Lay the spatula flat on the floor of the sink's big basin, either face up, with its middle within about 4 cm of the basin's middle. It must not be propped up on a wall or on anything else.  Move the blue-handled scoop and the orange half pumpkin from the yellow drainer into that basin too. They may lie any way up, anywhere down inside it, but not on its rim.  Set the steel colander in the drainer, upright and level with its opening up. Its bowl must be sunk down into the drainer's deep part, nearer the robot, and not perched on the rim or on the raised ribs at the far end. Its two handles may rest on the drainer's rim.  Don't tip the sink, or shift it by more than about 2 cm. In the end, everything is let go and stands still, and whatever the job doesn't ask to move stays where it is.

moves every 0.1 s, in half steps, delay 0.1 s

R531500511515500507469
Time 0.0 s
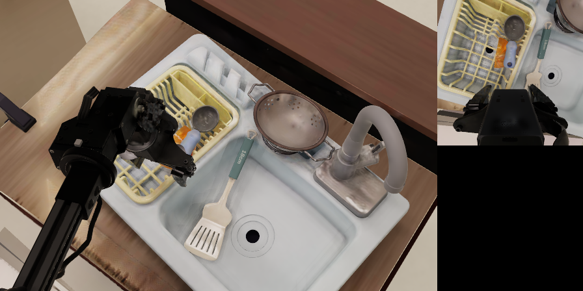C564 R481655317515599507409511539056

R565502524527500513469
R597504529538504517483
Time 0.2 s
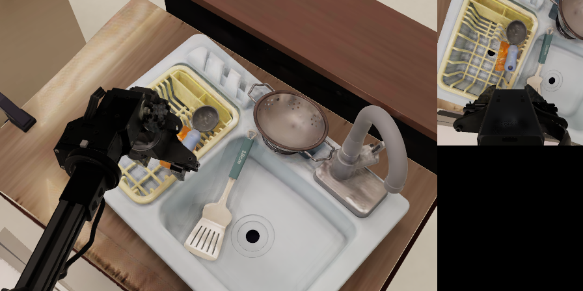C564 R485654320510598516407504536028

R612504534544504518500
R592528519529506513500
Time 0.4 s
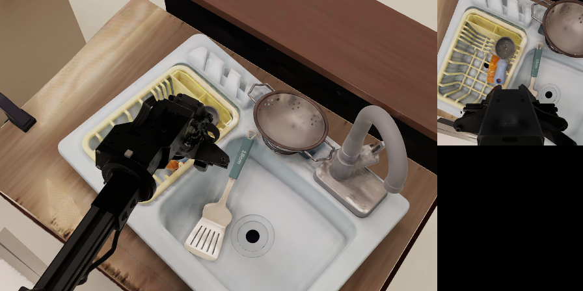C564 R494655323502595531406491533026

R565550504517508506500
R534550499507506505500
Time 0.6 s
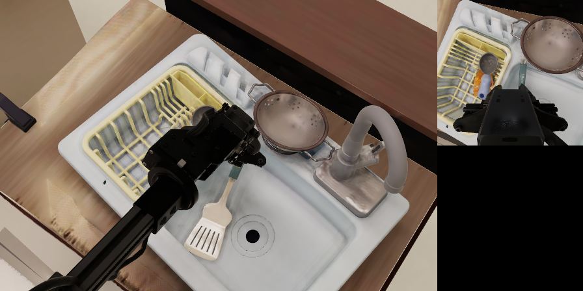C564 R501658325502592539406488533026

R517542492498504504500
R510524497
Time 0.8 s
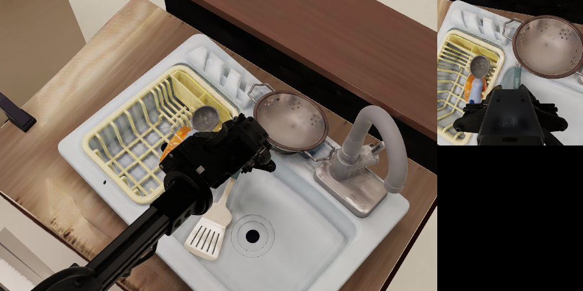C564 R503662325501592538407487534026

R508512497
R506506499
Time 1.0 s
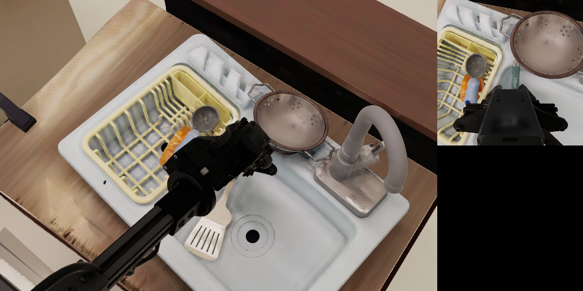C564 R503662325500593538407487534026

R506504499
R506504499
R506506499
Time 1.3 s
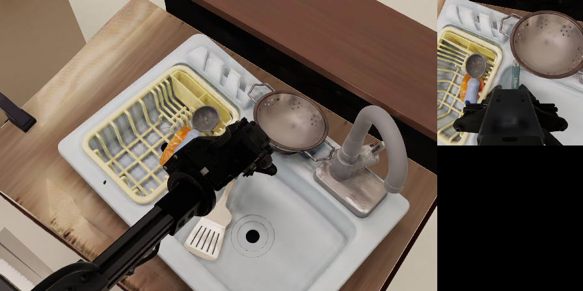C564 R503662325500593538407486534026

R506504497
hold
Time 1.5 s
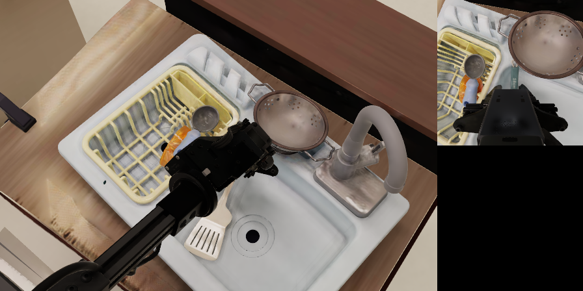C564 R503663325501592538407486535026

hold
hold
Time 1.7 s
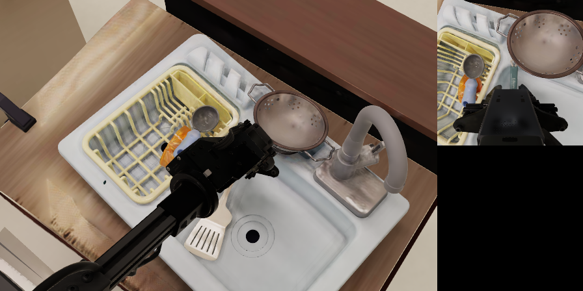C564 R503663324500592538407486535026

hold
R502514502502498502500
R500524504
R502526500500498504500
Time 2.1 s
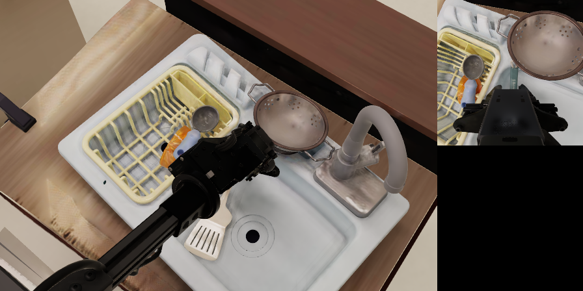C564 R504665325499592539407485534026

R500514500
R502512500
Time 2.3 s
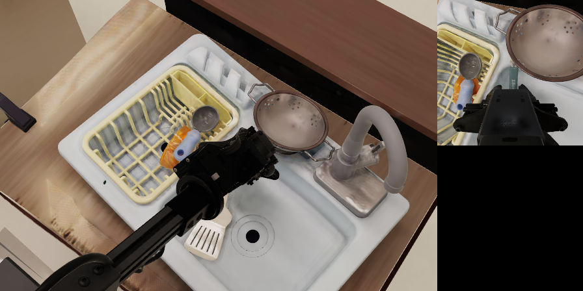C564 R504667325498592539407484533026

R502512500
R500516498
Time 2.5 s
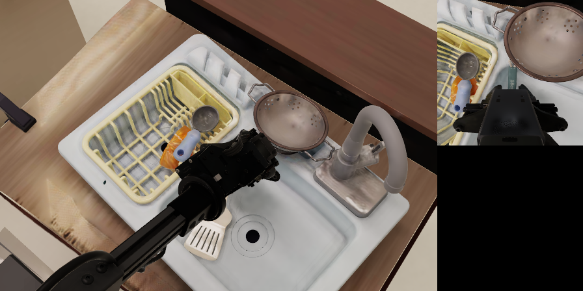C564 R504668325498592539407484533026

R500516498
R500514498
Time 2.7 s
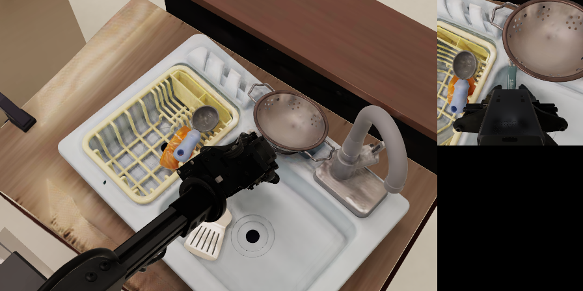C564 R504670325498592539407484533026

R500512500
R500506500500500500473
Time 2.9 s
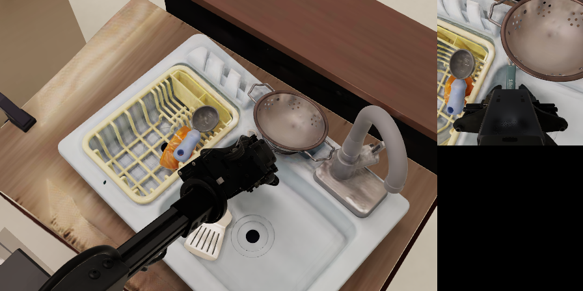C564 R504671325498592540407484533026

R500502500500500500473
R502500500500500500487
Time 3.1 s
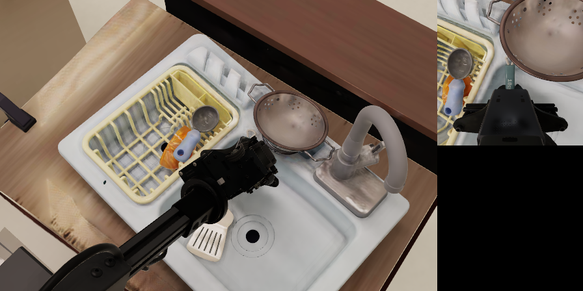C564 R504672325498592539407484533012

R500498500500500500488
R498498502500500500488
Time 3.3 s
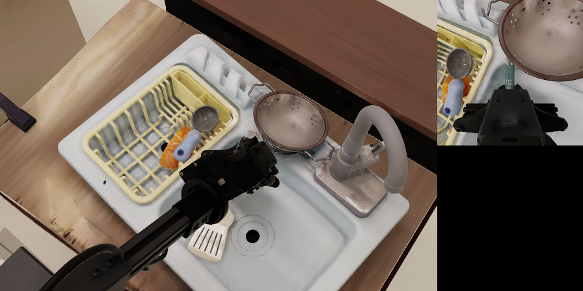C564 R504672325498592539407484533012

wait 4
R497480506
R493462511
R493466509496484498490
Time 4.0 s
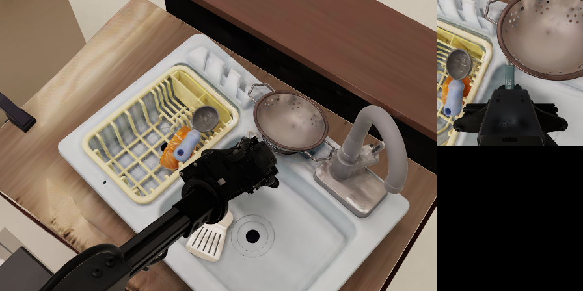C564 R504671324497593538408482536012

R499470506493470495490
R502480498491466493490
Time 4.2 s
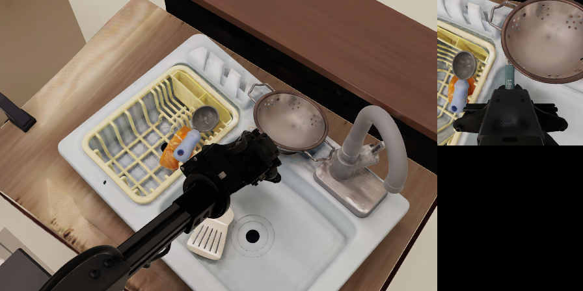C564 R504667325495593536405484527012

R503488492489466493490
R508496479483468494490
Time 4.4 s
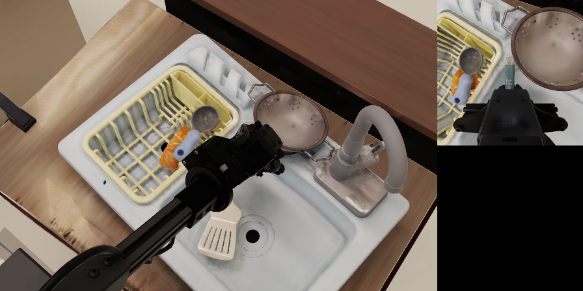C564 R504666324493595532402488515012

R513502469481470492490
R515508464481472492490
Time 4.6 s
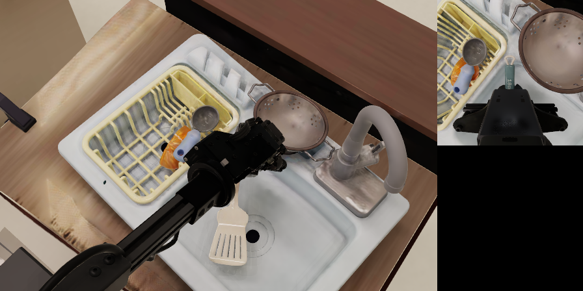C564 R504666322493597525400492503012

R513510465481472492490
R515524466479476494490
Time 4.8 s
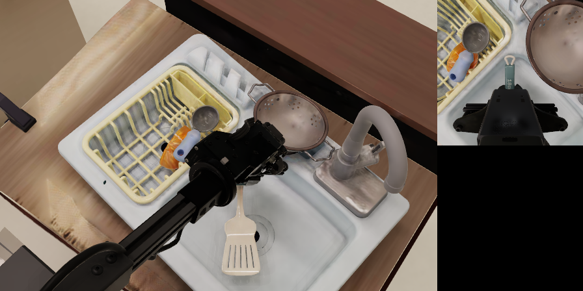C564 R505667318494598518400495493012

R511534473481480494490
R504530480484486496490
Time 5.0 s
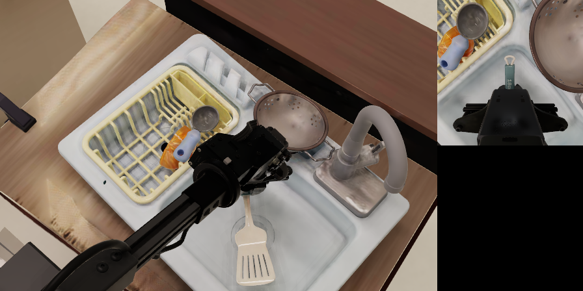C564 R507670316495599511401497485012

R503526488490494497490
R499526492492498499490
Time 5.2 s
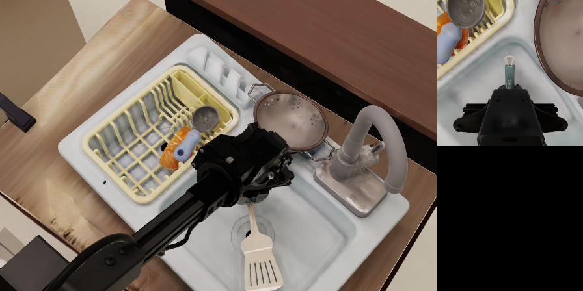C564 R507673315496600507401497484012

R500524496492498499490
R500520498494498499490
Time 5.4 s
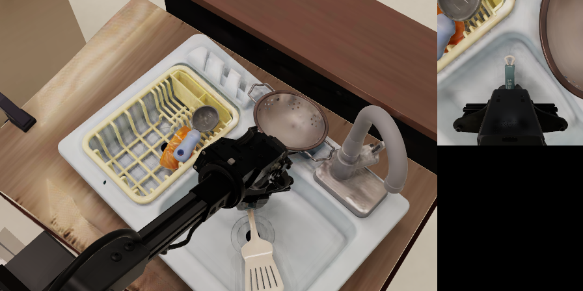C564 R508675314496600504401497483012

R500518498
R502516496496500498490
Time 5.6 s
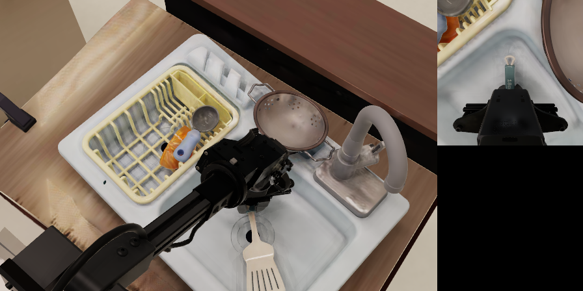C564 R508677314496600503401497483012

R502516496494500499490
R500516498
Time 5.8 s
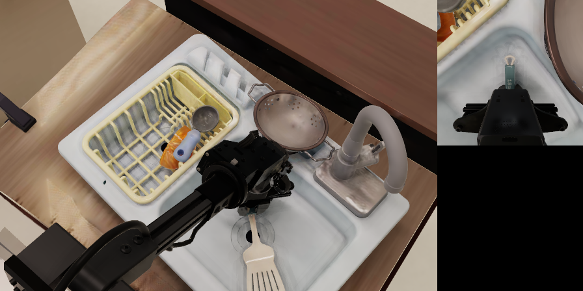C564 R508678313496600501401497484012

R498512498496498498490
R498506498496498498516
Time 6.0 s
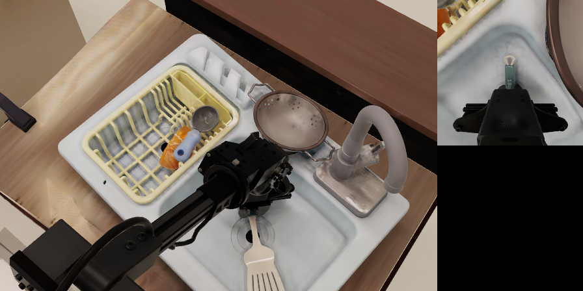C564 R508680313497600501401497484012

R498502500498500500516
R500500500500500500512
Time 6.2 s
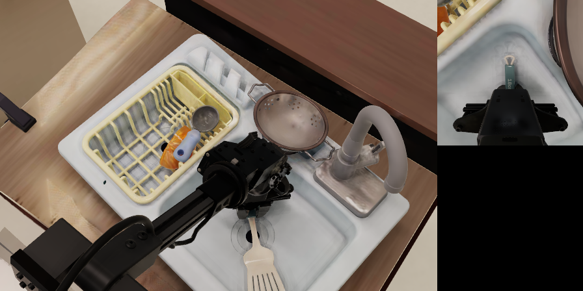C564 R508680313497600500401497483026

hold
hold
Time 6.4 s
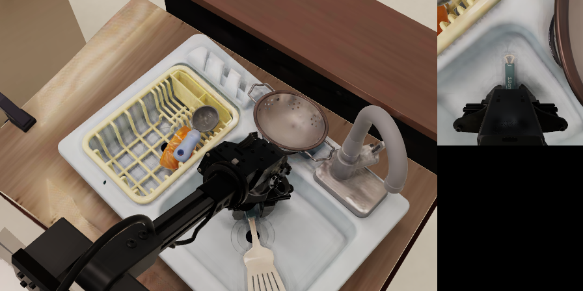C564 R508680313497600500401497483026

hold
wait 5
R500470500500500500521
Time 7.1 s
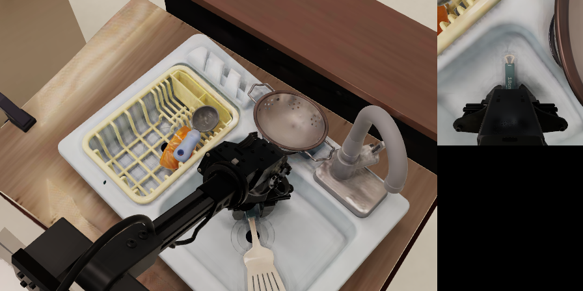C564 R508680313497600500401497483026

R498442500500500500521
R497408506500522496511
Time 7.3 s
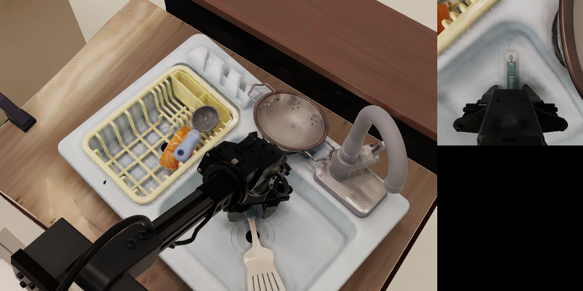C564 R507677312495600498402494484046

R498380518503542488500
R484386544503550486500
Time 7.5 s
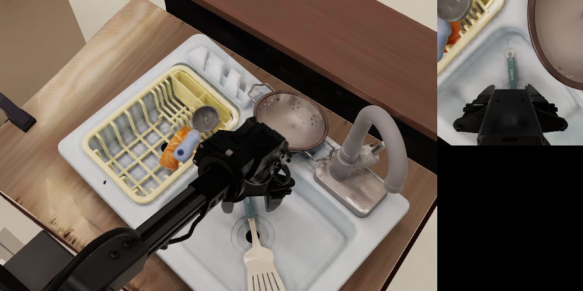C564 R507665314498600498400499501047

R470402565501556486500
R452444589499550486500
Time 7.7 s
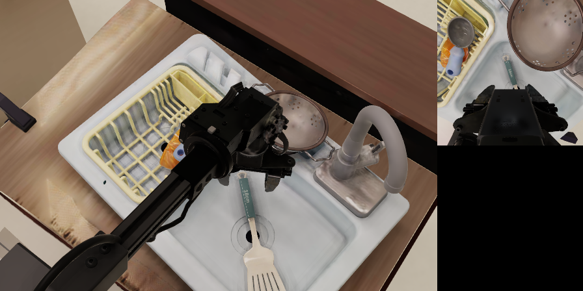C564 R505654320504600498403504524047

R442478604499544488500
R446520584494528497500
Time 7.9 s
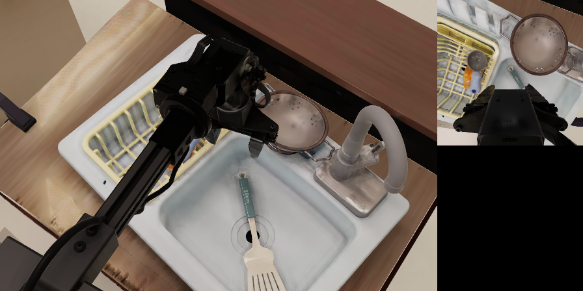C564 R500650330509600498410509543047

R457538558494516499500
R476540524496508498500
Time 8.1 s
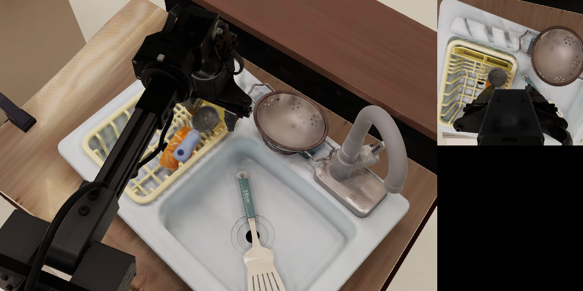C564 R495654337509600496413510548047

R491534507
R496518502
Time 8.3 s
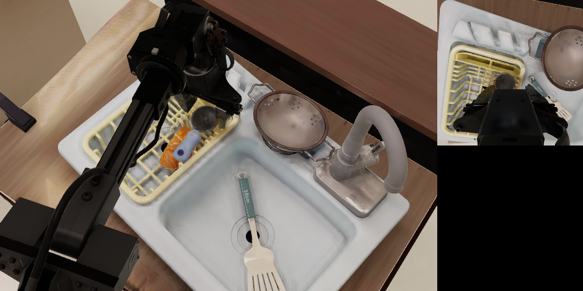C564 R494657338509599496413510549047

R498506500
hold
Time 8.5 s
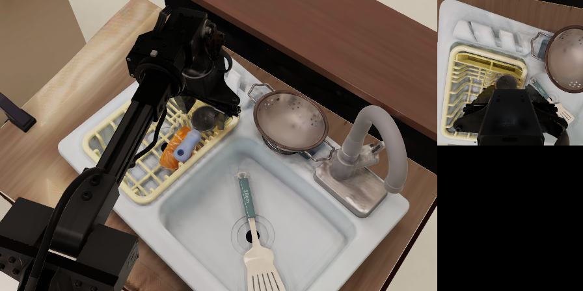C564 R494657338509599496413510549047

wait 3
R500512502
R500522502
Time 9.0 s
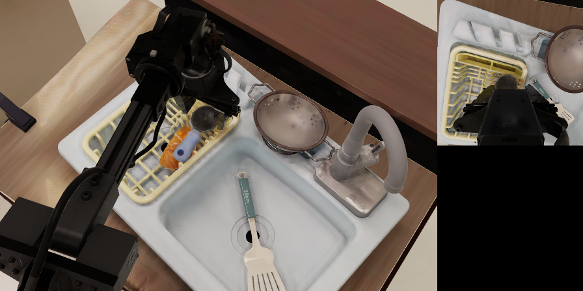C564 R494658338510599496413510549047

R500522500
R500512498
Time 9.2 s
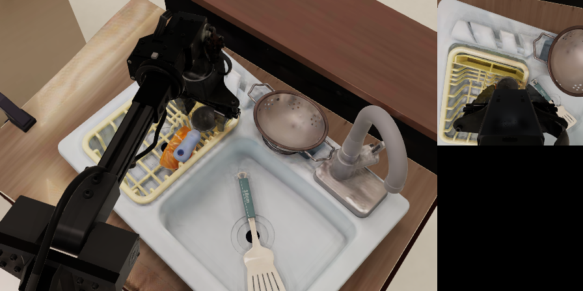C564 R494660338509599496413510549047

R500510498
R500514500
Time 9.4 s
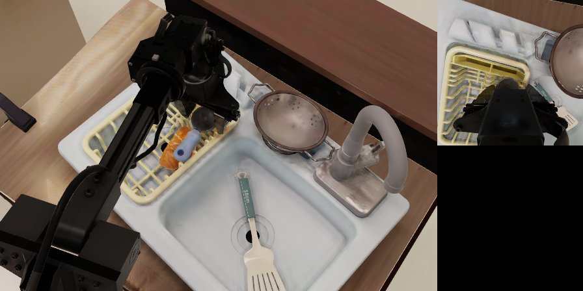C564 R494661338510599496413510549047

R498516500
R498516500
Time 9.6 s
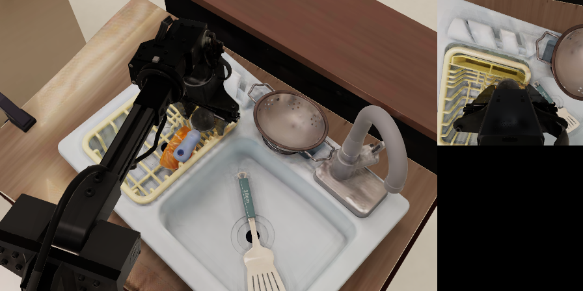C564 R494663338510599496413510549047

R500512498
R500504500498502500460
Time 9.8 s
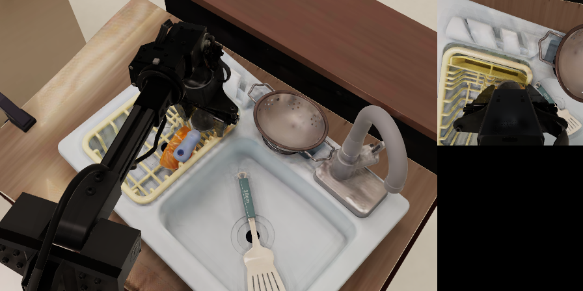C564 R494664338509599496413510549047

R500500500500502500460
R502502500500500500465
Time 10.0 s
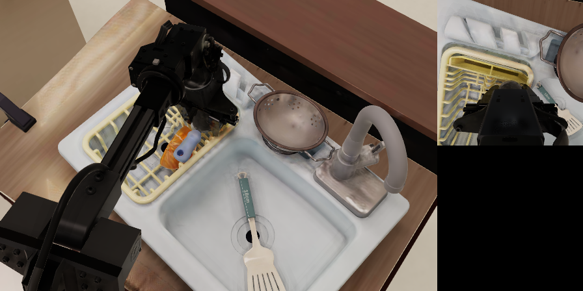C564 R493664338510599496413511549035

R502502500500500500465
R500500500500500500465
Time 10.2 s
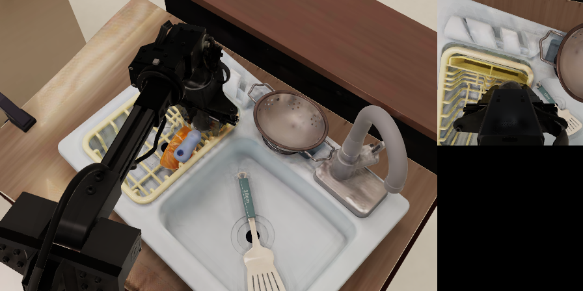C564 R493664338510599496413511549035

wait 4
R500466500
R498434502
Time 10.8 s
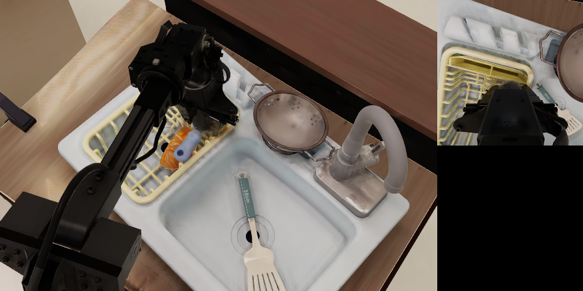C564 R493664338509599495414511549035

R506438475502488502490
R511456449504476504490
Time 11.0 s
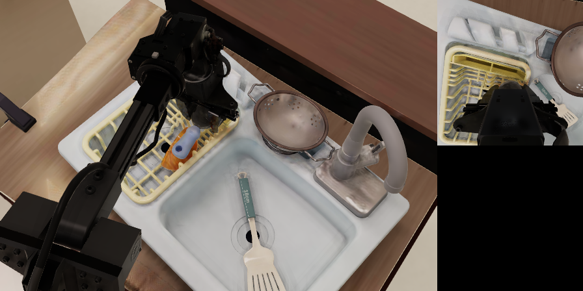C564 R493658338510599495411511545035

R512466441502478504490
R514482434502480504490
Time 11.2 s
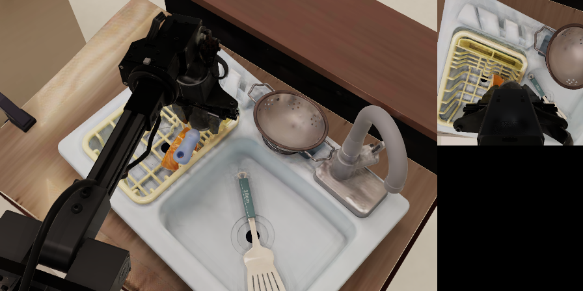C564 R494654331510599496407511536035

R511496429503478506490
R507498431505478506490
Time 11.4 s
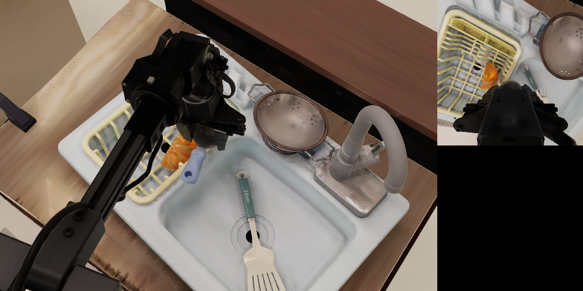C564 R495655324508600496404509526035

R507506431505476506490
R507514431505474506490
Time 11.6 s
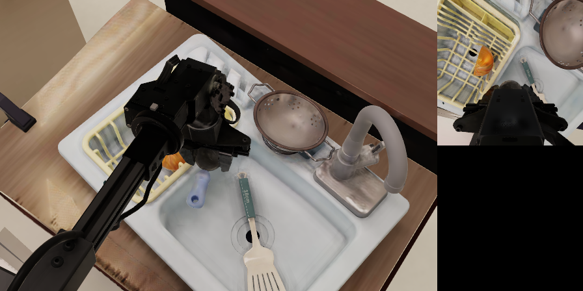C564 R495656317506600497402506516035

R507512447503482506490
R503532472503482506490
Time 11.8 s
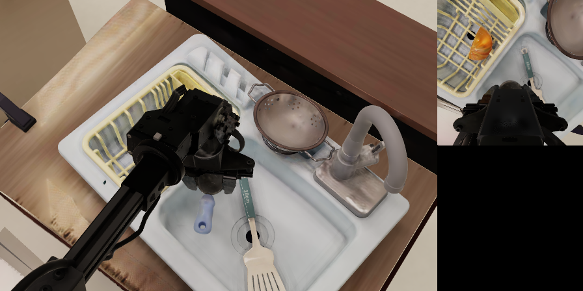C564 R496658311504600497400504508035

R503552486503476506490
R499556486501480506490
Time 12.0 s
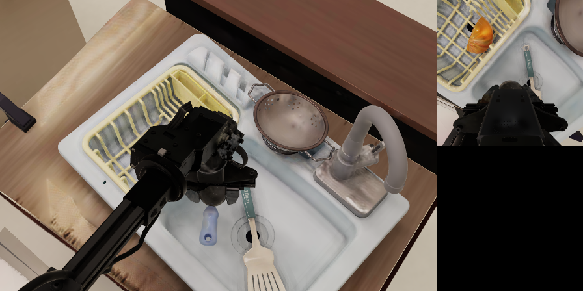C564 R496662310503600500400503498035

R499548492500490504490
R500542496
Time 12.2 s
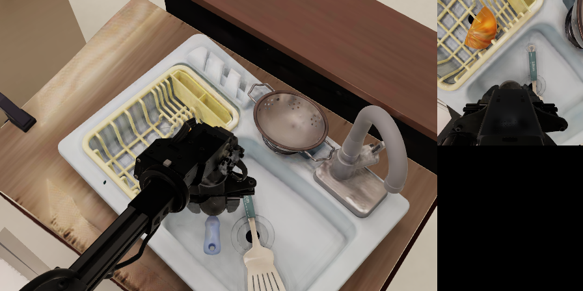C564 R496667310502600500400502493035

R500534498
R500528498
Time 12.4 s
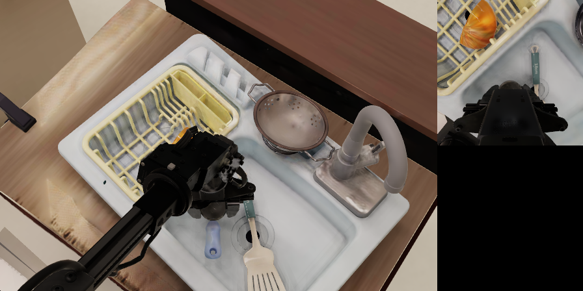C564 R496671310502600500400502493035

R500522498
R500518498
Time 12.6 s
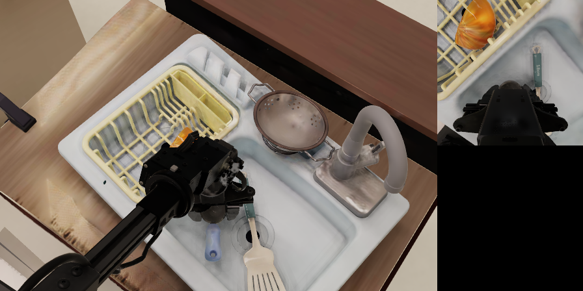C564 R496673310502600500400502493035

R500514498
R500514500
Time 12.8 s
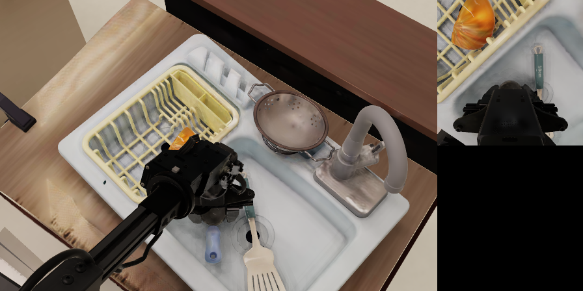C564 R496675310502600500400502493035

R500514500500498502490
R500516498
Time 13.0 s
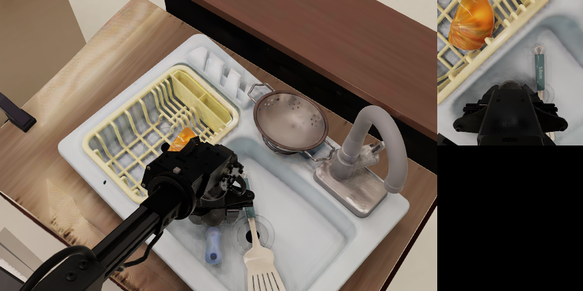C564 R496676310502600500400502492035

R500510498
R500504498500500502516
